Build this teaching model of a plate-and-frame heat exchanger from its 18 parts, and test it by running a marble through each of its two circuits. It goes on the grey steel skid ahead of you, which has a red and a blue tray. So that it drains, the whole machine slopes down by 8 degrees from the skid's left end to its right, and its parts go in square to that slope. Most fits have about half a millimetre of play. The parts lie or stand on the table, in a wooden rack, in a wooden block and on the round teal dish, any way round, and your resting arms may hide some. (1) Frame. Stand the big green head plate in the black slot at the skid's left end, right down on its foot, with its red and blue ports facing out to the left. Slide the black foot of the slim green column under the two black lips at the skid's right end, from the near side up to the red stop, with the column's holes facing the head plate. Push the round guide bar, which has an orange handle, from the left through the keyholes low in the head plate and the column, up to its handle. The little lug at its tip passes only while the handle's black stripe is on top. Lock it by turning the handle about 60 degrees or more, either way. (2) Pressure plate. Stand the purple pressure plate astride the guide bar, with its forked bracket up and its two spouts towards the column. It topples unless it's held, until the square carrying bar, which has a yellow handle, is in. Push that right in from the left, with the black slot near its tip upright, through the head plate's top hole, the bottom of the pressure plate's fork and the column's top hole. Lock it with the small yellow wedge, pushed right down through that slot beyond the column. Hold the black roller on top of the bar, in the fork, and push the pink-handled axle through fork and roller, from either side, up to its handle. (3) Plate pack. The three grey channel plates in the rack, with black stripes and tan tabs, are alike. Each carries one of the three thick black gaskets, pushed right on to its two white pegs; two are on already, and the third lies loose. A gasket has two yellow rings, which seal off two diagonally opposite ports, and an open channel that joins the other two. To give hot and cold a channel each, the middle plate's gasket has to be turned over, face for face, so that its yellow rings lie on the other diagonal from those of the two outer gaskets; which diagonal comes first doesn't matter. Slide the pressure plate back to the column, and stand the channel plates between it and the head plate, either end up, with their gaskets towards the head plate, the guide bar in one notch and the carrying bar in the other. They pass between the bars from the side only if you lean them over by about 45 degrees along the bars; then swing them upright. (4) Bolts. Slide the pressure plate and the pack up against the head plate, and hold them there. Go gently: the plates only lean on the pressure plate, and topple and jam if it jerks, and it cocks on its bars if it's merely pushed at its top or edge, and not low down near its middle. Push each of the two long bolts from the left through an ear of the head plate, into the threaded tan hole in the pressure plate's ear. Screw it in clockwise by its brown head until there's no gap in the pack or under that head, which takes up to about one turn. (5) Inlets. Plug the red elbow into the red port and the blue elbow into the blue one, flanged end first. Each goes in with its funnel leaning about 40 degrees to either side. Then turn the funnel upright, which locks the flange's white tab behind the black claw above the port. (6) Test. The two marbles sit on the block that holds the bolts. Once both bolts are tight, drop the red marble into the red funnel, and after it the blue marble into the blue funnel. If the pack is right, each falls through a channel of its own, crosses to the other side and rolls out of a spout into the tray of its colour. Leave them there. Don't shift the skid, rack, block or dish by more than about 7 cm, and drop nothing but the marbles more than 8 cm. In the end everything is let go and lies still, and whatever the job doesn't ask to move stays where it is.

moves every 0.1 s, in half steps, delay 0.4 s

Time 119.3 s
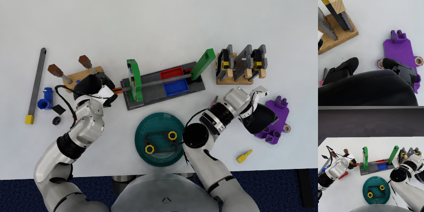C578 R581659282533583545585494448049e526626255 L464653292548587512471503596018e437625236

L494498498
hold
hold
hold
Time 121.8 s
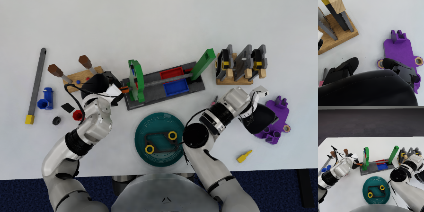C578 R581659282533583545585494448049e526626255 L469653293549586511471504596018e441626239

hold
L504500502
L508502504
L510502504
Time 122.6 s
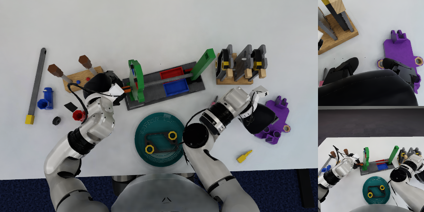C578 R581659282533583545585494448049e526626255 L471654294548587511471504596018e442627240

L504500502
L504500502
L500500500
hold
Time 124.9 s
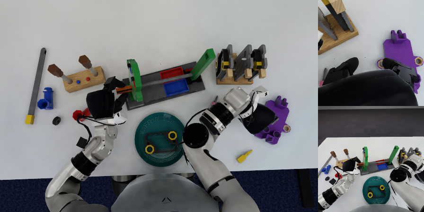C578 R581659282533583545585494448049e526626255 L471655294547565560484440578018e440636223

L504506494537508512490
L504506496530506509490
L504506496520506507490
L502506496508504502490
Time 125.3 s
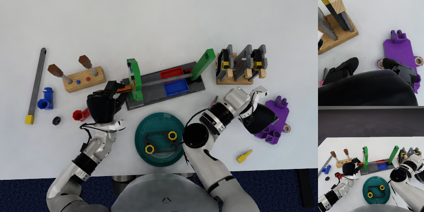C578 R581659282533583545585494448049e526626255 L471655294546551573493420560018e441637222

L502506496
L502504496e506506492
L502504498e506506492
hold
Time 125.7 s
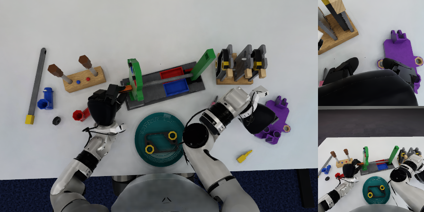C578 R581659282533583545585494448049e526626255 L471655294546539579500410544018e442638223

L500504498
L500504498
L500504498
hold
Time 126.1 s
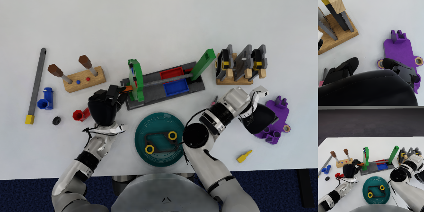C578 R581659282533583545585494448049e526626255 L472655294547539579501410544018e443638223

hold
hold
hold
hold
L502502500500500500525
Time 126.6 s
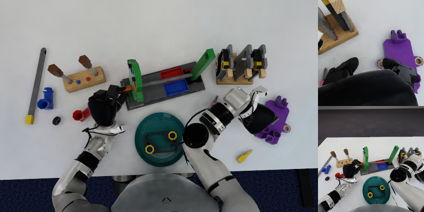C578 R581659282533583545585494448049e526626255 L472655294547539579500410544018e443639223

L502502500500500500525
L500502498500500500518
L498498500500498502513
L498498500502498502510
L498496502502500500508
L498498500502500500506
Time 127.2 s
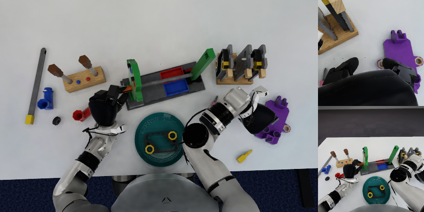C578 R581659282533583545585494448049e526626255 L472655293547539579500411545026e443639223

L498498502500500500506
L498498502500500500505
L500498502500500500505
L500498502500500500505
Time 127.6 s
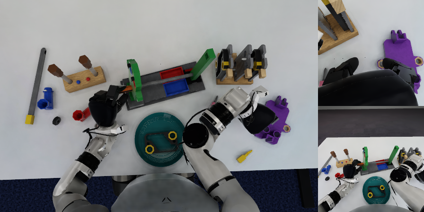C578 R581659282533583545585494448049e526626255 L472655293547540579500411545032e443639222

L500500500500500500505
L500500500500500500505
R514494501500502500500 L496496494500500500505
R528490501498504502500 L493494488500500500505
R550484504 L487488477500498500505
R564482505 L481484471500498498505
R558486505498498498500 L481482475500498498505
R558498509498492498500 L477478479496492494505
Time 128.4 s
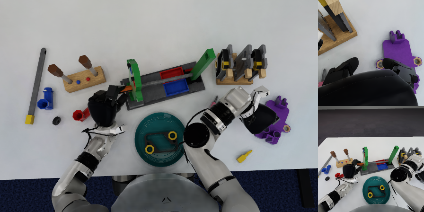C578 R584658282534583544584494446049e529626256 L471655292547540579501411545032e442638221

R566510509498488498500 L469474478492486492505
R558512507498490498500 L473478483494486494505
R538518508500490500500 L465474486492478492505
R530522505502492502500 L455474488487470487505
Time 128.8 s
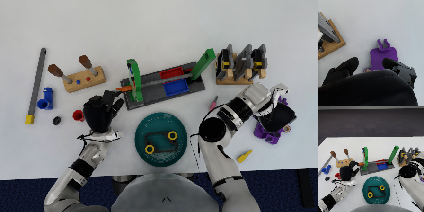C578 R594655282534583544584495446049e537624258 L469653288546541579500411546032e439637217

R522516501 L443472483483464483506
R508510500 L441472483483464483506
R500506500 L437476481483464481506
R502504498 L435478481485464481505
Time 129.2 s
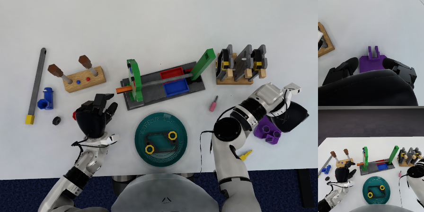C578 R604658283532583545587493451049e546624257 L462650284538545581489415552032e436635211

R502504498 L433482481485464481505
R502504498 L431484479485464481505
R502502498 L427490476483464479506
L427494474483466477506
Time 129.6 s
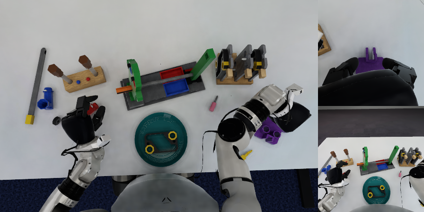C578 R605658283532583546587493452049e548625257 L453647281528550582470423556033e435634206

L425500476485466477506
L423504476485466477505e513508481
L421510476485464475506e515510487
L417512474485464477506
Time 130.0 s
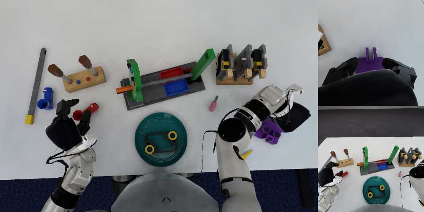C578 R605659283531583546587494452049e548625257 L440645277516557581447436555034e436633201

L415518474483466477506
L413526474483466475505
L415530476483464475505
L415532476483464475505
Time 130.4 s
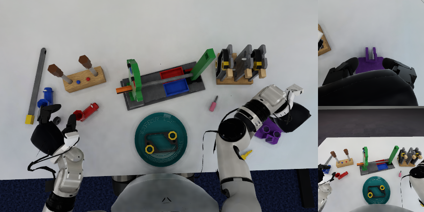C578 R605659283531583546587494452048e548625257 L430646274510561578430449549034e437634199

L415536476481464473505
L413538476481466473505
L439524481487476483505
L443524481489478485505
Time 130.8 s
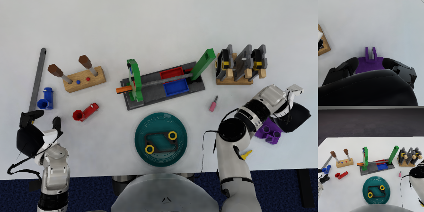C578 R605659283531583546587494452048e548625257 L415651270505568573413467537035e437634201

L445526483489478485505
L445524485489478485505
L451522484489480487505
L457520486490482490505
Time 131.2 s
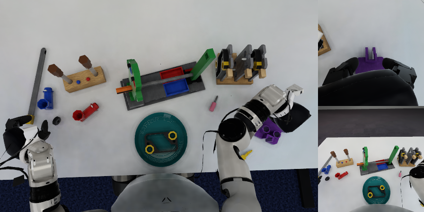C578 R605659283531583546587494452048e548625257 L406656268505573568405482526035e435633205

L463518486490484492505
L469514488492486494505
L473510489492490496505
L479510489494492498505
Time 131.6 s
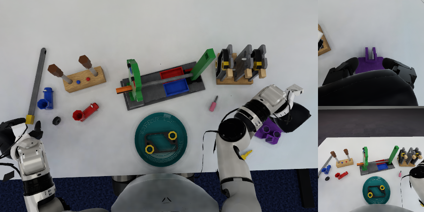C578 R605659283531583546587494452048e548625257 L398659267505576565402492517035e434632209

L481508489494492498505
L480508493496494498505
L478508493494494498505
L480506493496494500505
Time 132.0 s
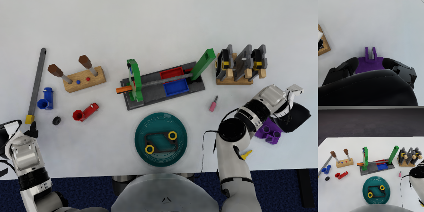C578 R605659283531583546587494452048e548625257 L394662267504578563401497510035e433631212

L486502493496496502505
L490500494498498504505
L492498494498498504505
L492498494498498504505
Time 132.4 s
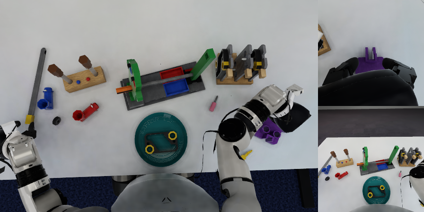C578 R605659283531583546587494452048e548625257 L392663266505579561400501506035e432630214

L492498494498498504505
L492498494498500502505
L494498496498500502505
L496500498498500500505
L500500500500500500505
